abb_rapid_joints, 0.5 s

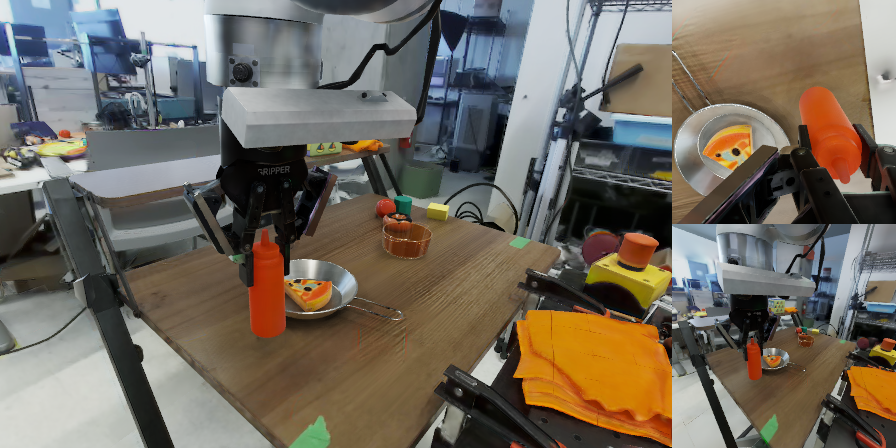R joints 25 23 -3 -124 -3 149 36, 530 215 106, 3 -1 -100, 20 98 0, 36. Camera 262 423 293, 61 -70 -38, -74 -67 6
MoveAbsJ [25.2,22.9,-3.0,-124.2,-2.6,149.0,36.3], vmax, fine, tool0;
g_MoveTo 35.5;

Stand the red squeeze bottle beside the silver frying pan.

MoveAbsJ [23.6,25.7,-2.1,-119.0,-0.7,145.1,33.5], vmax, fine, tool0;
g_MoveTo 0.1;
